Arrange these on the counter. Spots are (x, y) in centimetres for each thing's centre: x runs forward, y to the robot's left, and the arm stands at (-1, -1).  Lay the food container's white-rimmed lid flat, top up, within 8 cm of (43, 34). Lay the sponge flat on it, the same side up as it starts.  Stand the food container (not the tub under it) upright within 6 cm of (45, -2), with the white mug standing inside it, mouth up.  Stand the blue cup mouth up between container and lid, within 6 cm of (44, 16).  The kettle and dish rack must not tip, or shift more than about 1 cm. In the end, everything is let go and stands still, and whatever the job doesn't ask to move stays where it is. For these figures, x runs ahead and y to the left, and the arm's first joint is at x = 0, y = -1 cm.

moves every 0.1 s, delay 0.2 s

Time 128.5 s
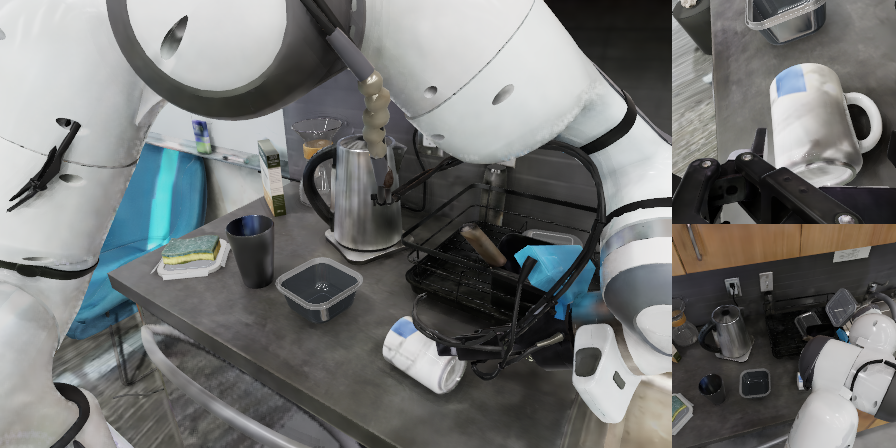C527 R531612372433553551573537558088e480505333

R486497498484495476500
R487496498484495476500
R489496498485495476500
R490495498485495475500
R490495498485495475500
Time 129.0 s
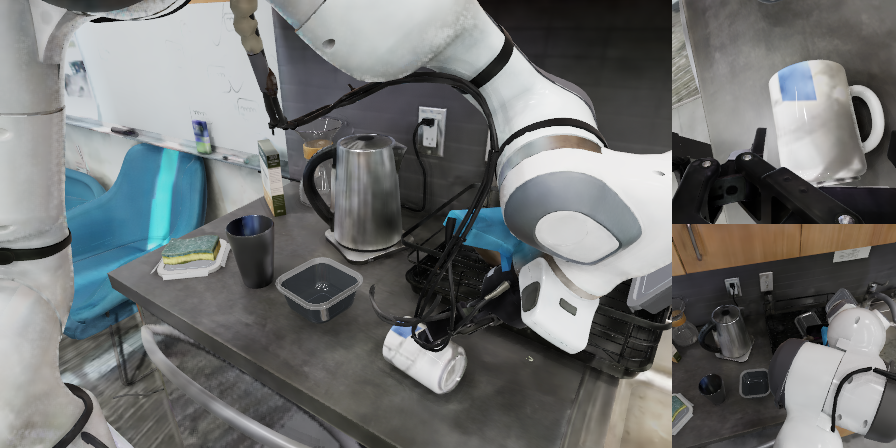C527 R527612373448577538579527555088e463492335

R491495499485494475500
R491495501485494475500
R492495502486494475500
R493495503486494475500
R494495503486494475500
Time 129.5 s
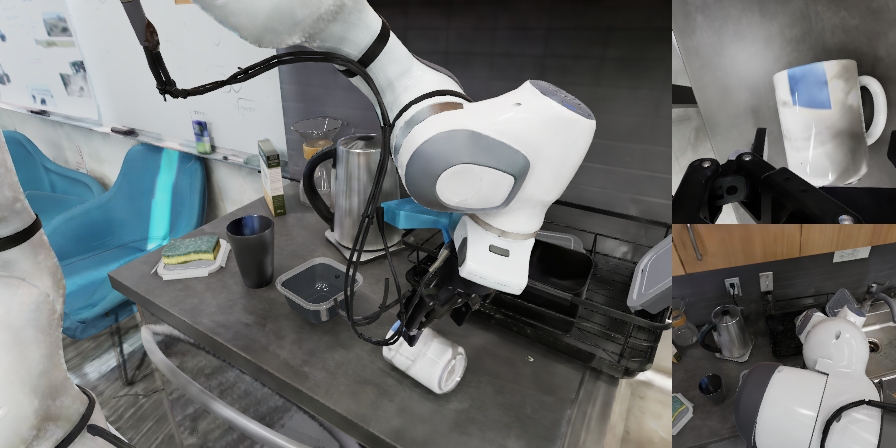C527 R524611373475595517583512555088e444483332

R495494504486494475500
R495494505487494475500
R496494506487494475500
R496495506488494475500
R497495506488494475500
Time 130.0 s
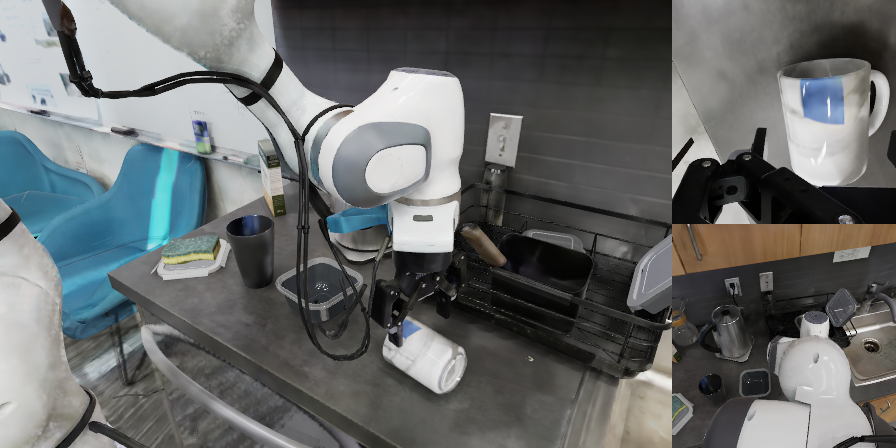C527 R521612374503600497582499558088e432480329

R498495505488494475500
R499494505488494476500
R500495506488494476500
R501496508488494476500
R503503507490495480500
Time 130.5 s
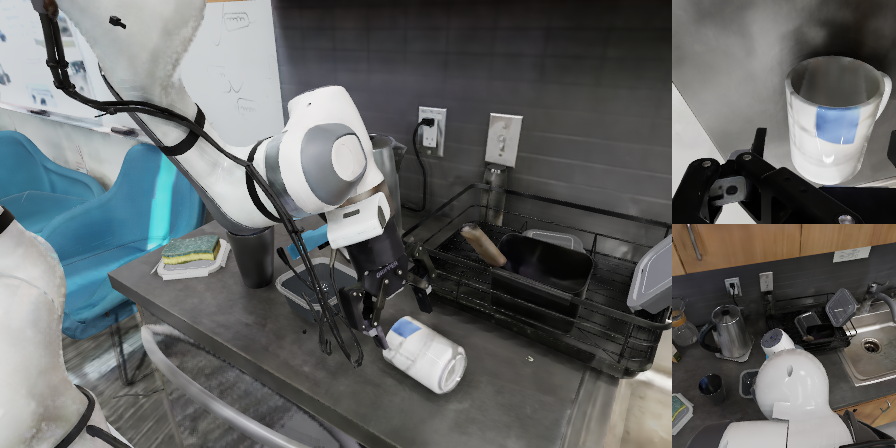C527 R517613376530594482577487563088e426480329

R506509507492496485500
R509510507495497491500
R511514509497497496500
R513515510498498499500
R514515511
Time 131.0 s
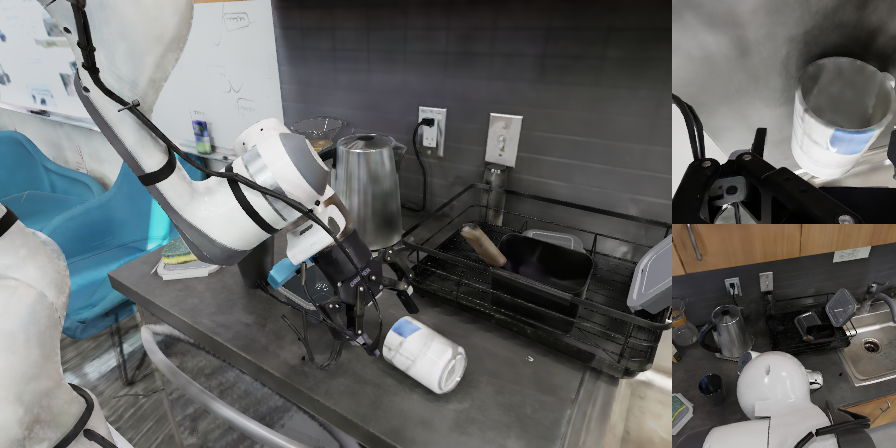C527 R514615376552581473570477567088e425480333

R513515511
R512517511
R510520510
R509522509
R508523508498498502500
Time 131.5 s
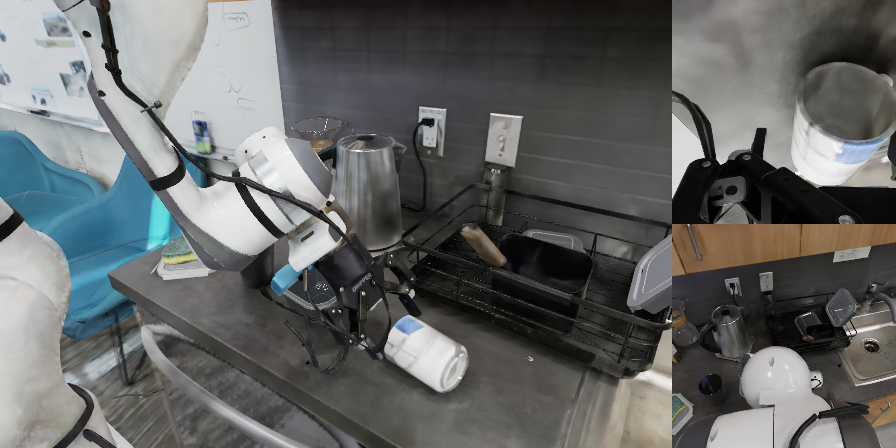C527 R516617377554580473570476568089e428481334

R507521508498498502500
R505520507498498502500
R504518506498498503500
R504517506498498503500
R503517506498498503500
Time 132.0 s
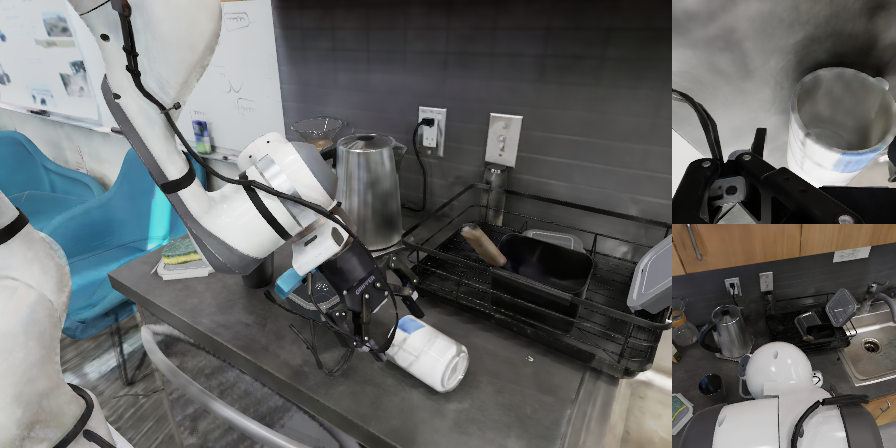C527 R517619377555579473569475568089e431481335

R503517506498498503500
R503517506498498503500
R503517506498498503500
R506510508498499503500
R509502511498500503500
R509505511498500503500
R509508511498500503500
R509511512498499503500
R509514512499499503500
R508516511
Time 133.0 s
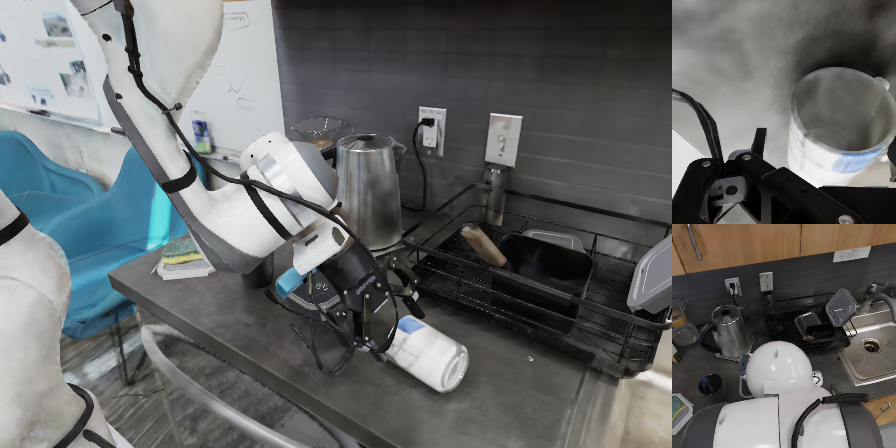C527 R517619377554579472570475567088e431481335

R508516511
R507514510
R507514509
R508512509
R509508510
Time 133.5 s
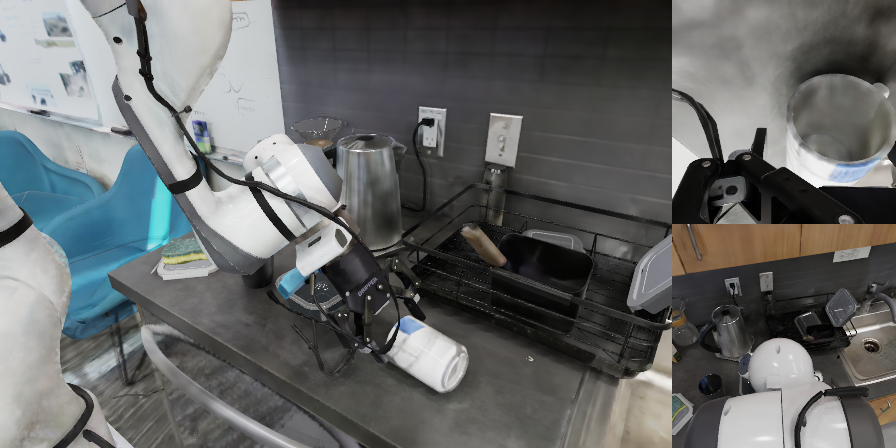C527 R517621378553580472570477567088e434481336

R511505511
R511503511
R509502509
R505501505
R502500502
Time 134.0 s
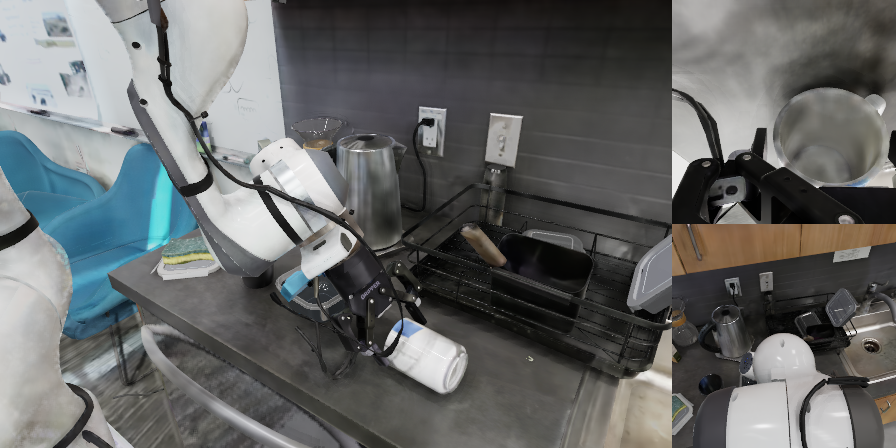C527 R518623379552581472570478568088e437482337

hold
R499497499
R499497499
R499497499
R499497499
R499497499
R499497499
R499497498
R499497498
R499497498
R499497498
R499497498
R499497498
R499498498
R498499498
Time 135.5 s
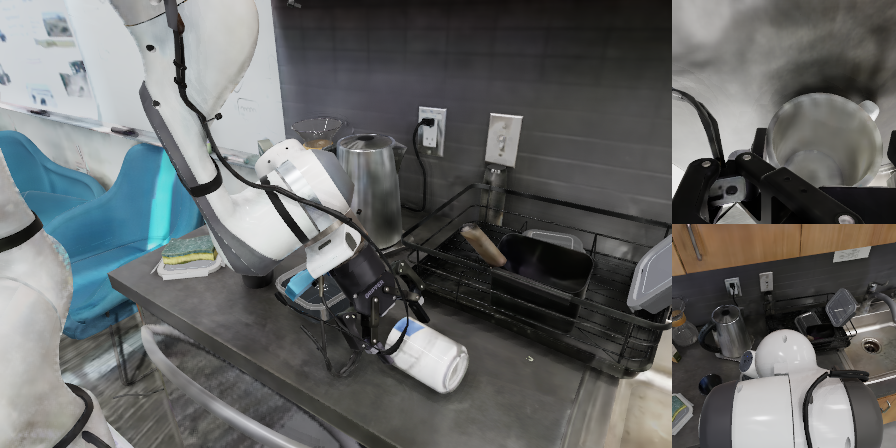C527 R520624381552581472570478568088e439483338

R498500498
R498501499
hold
hold
hold
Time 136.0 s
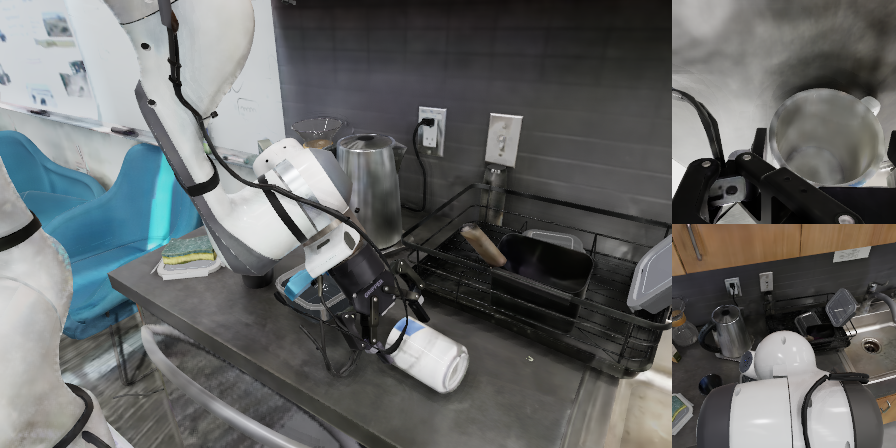C527 R519623380553580472570478568088e438483338

hold
R500501499500499500500
R500502496500498500500
R500502496
R501501497
R501501498
R502500499
R502500499
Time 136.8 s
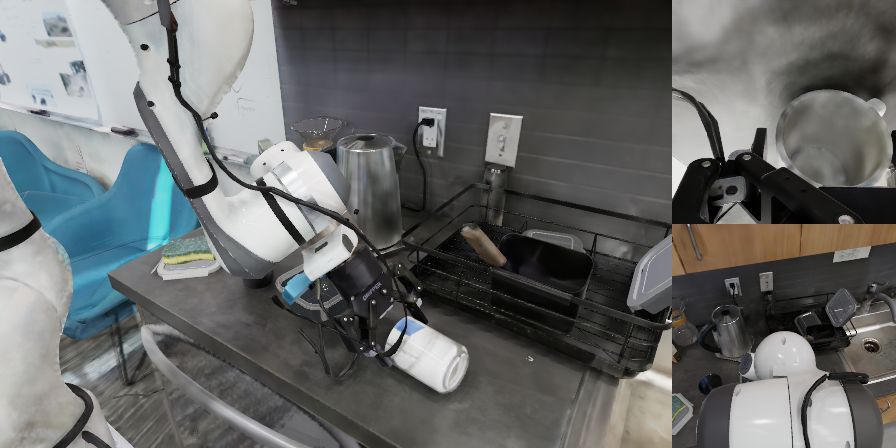C527 R519623379553580472569478569088e438483338

R502500499
hold
hold
hold
hold
hold
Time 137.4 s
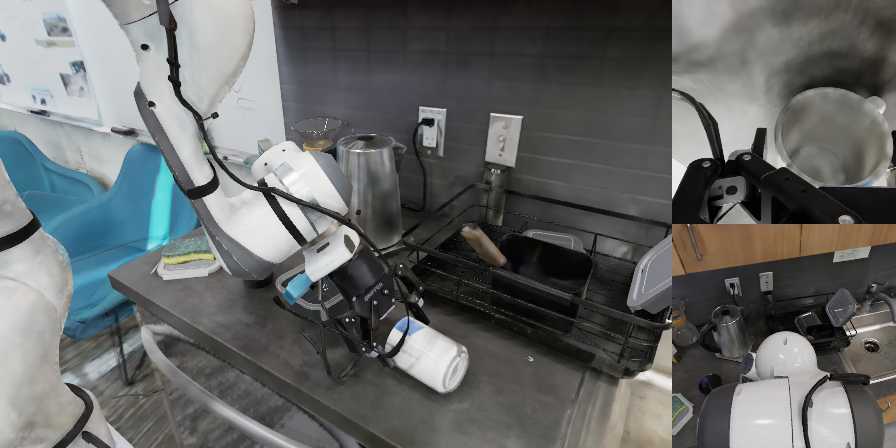C527 R519623379553580473569478569088e438483338

hold
R500500500500500500460
R500499500500500500460
R500499500500500500460
R500499500500500500460
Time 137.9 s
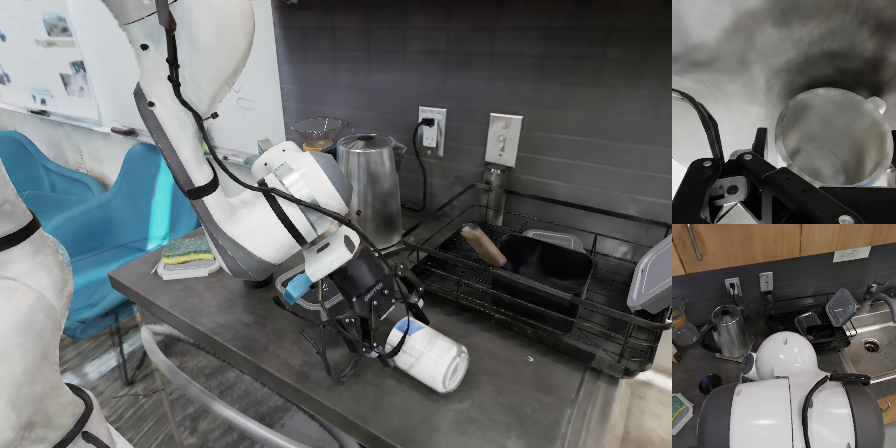C527 R519623379553580473569478569088e438483338

R500499500500500500460
R500499500500500500460
R500481500504499506490
R499462501509497513490
R497447502512496519490
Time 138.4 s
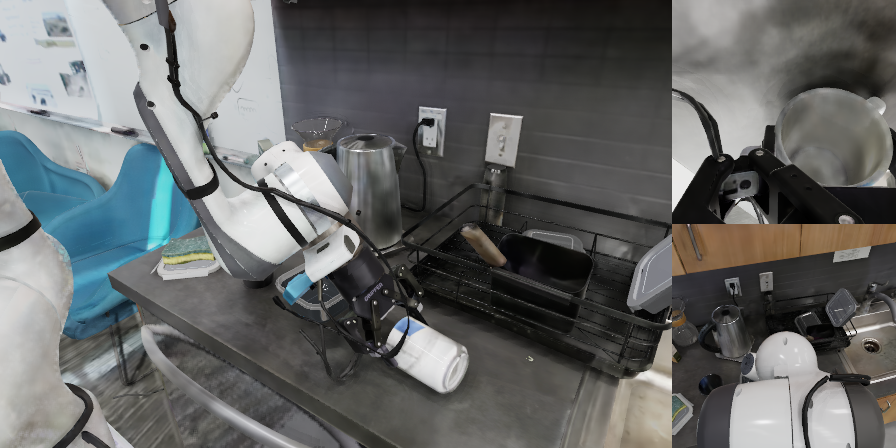C527 R519623379553580473569478569077e438483338

R497436502514495519490
R490440505515494519490
R481449512516493520490
R472463518516493521490
R468475522515494523490
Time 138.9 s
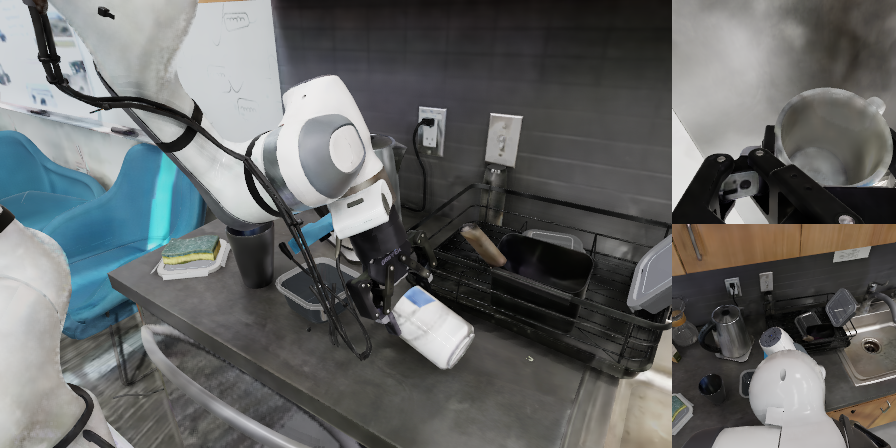C527 R520609379535593486571483568077e424480330

R465483525515494524490
R467485528515493525490
R469484530516493525490
R470482532516493525490
R470480533516493525490
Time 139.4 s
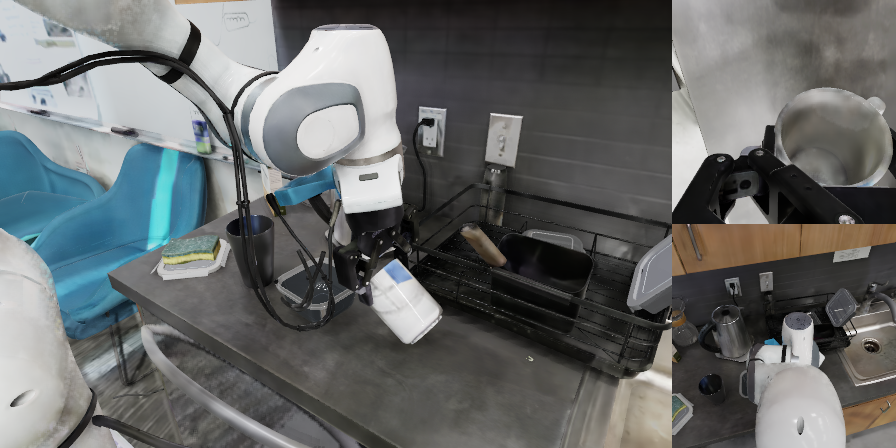C527 R509599385508599510571488569077e416480319

R470479534517493525490
R471479535517493525490
R472480536518493525490
R473481537518493525490
R474484539518493526490
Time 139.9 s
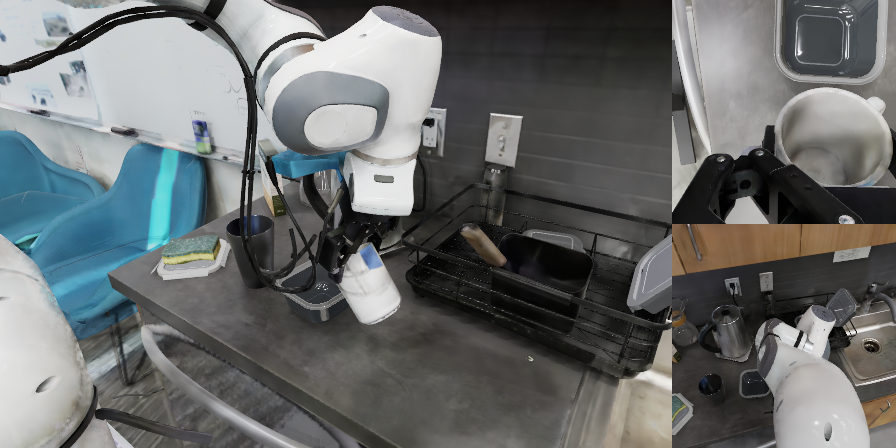C527 R498594391482595527570493571077e418480316

R476488542517492526490
R479492544516493525490
R488496539512494519490
R493501538510495515490
R496503537509496512490
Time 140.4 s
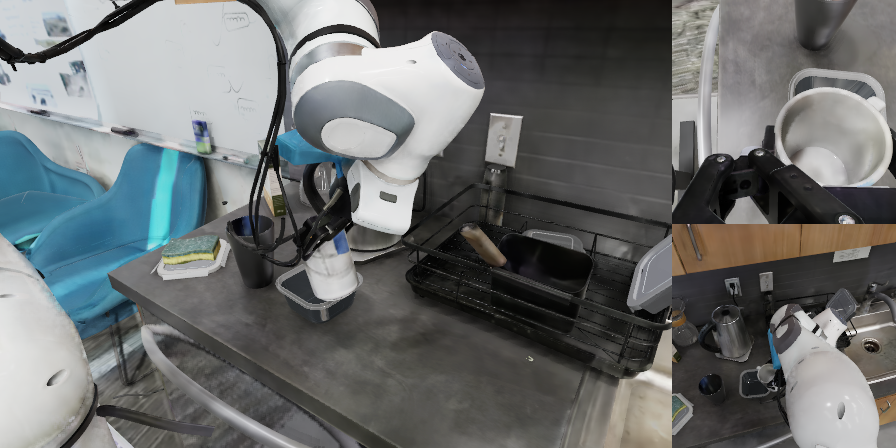C527 R485588400453576544566498575077e424480318

R496503536508496511490
R497502533508497511490
R498501531507497510490
R499500528507497509490
R500500527506497508490
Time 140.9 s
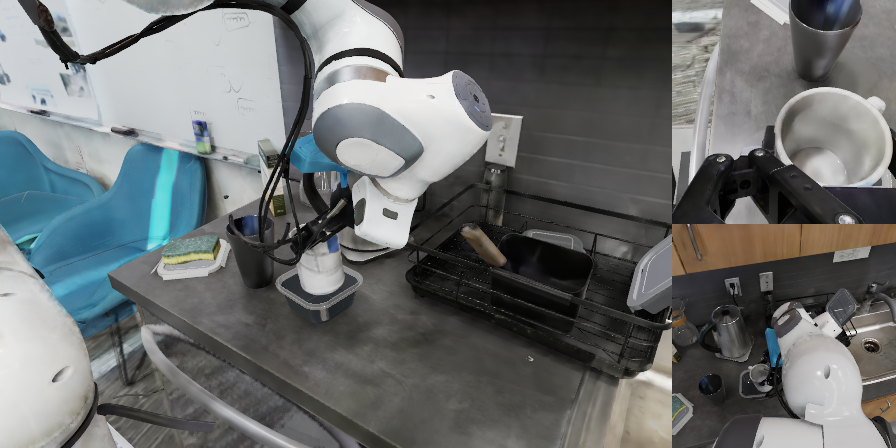C527 R482591407444568547564500576077e431480324

R500499527506498508490
R499499527506498508490
R500499526506498507490
R501498523506498506490
R502497521505498505490
